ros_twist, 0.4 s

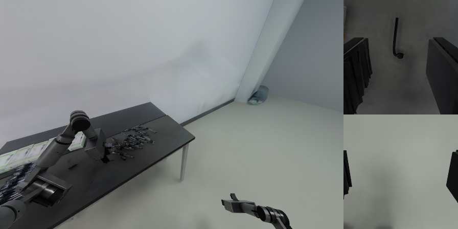R 531 -389 -291, 34 3 -94, 0 -100 -3, 72. L 660 394 59, 0 0 -100, -91 -41 0, 41. Base. Camera 331 1 588, 82 0 -57, 0 -100 -1

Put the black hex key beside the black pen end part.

right_twist: {linear: {x: 0.000, y: 0.000, z: 0.000}, angular: {x: 0.00, y: 0.00, z: 0.00}}
right_gripper: {position: 0.072}
left_twist: {linear: {x: 0.001, y: 0.011, z: -0.071}, angular: {x: 0.00, y: -0.01, z: 0.01}}
left_gripper: {position: 0.026}
cmd_vel: {linear: {x: 0.000, y: 0.000}, angular: {z: 0.000}}
